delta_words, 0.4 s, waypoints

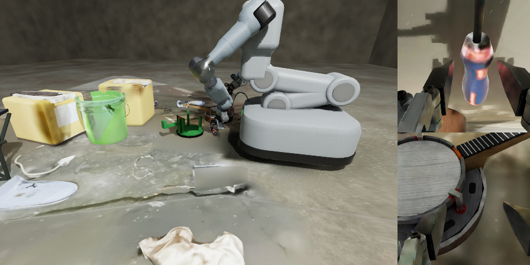R 204 460 1786, -65 65 -40, -53 0 85, 59. L 115 583 1377, -16 86 49, -96 -2 -27, 43. Camera 603, 0 40 92, 100 0 0

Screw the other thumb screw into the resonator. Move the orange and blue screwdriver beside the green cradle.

R right 0 tipaway 0 open 1 L right 3 up 17 near 10 open 2
